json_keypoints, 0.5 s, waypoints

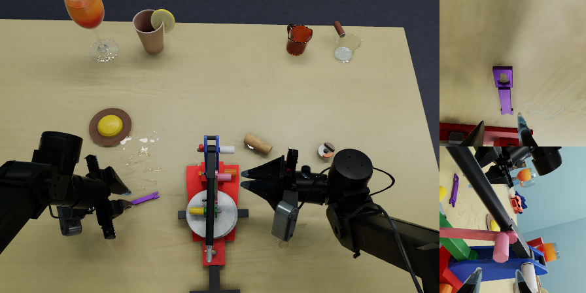R 387 -63 110, 17 98 -7, 39 -1 92, 24. L 373 172 40, 15 -47 -87, 94 34 -2, 26. Camera 158 -11 746, 42 0 -91, -1 -100 0
{"right": {"points": [366.9, -181.3, 118.2, 378.4, -63.1, 90.1, 395.8, -63.4, 130.6]}, "left": {"points": [354.3, 228.8, 143.9, 394.1, 180.0, 39.2, 351.2, 164.5, 40.1]}}

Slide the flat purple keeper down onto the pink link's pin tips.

{"right": {"points": [367.0, -181.3, 118.1, 378.3, -63.1, 89.6, 396.0, -63.4, 130.9]}, "left": {"points": [360.1, 214.3, 117.2, 400.9, 165.6, 12.8, 356.8, 149.6, 13.5]}}
